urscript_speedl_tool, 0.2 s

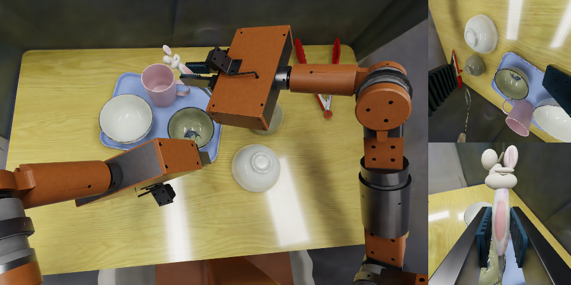R -13 382 251, -83 47 31, 33 -5 94, 17. L -28 444 95, 48 84 25, -82 54 -20, 88. Camera 629, 7 95 31, 100 -7 0

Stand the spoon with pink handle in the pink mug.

speedl(in_tool([0.135, 0.080, 0.226, -0.15, 0.81, 0.12]), a=5) # right
rq_move(255) # right
speedl(in_tool([0.000, 0.000, 0.000, 0.00, 0.00, 0.00]), a=5) # left
rq_move(0) # left
